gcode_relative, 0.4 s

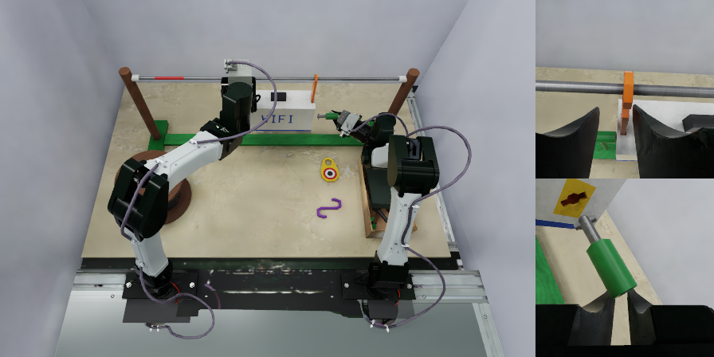R 542 -211 98, 62 78 0, 60 -48 64, 12. L 500 86 252, 99 3 -15, 3 -100 0, 39. Camera -171 11 957, 48 -1 -88, 0 -100 1

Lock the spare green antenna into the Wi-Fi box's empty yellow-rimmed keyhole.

T1 G91 G1 X-0.3 Y9.0 Z-1.1 A0.6 B0.4 C0.3 S0.0
T2 G91 G1 X1.4 Y0.1 Z-3.4 A0.0 B0.0 C0.0 S38.7
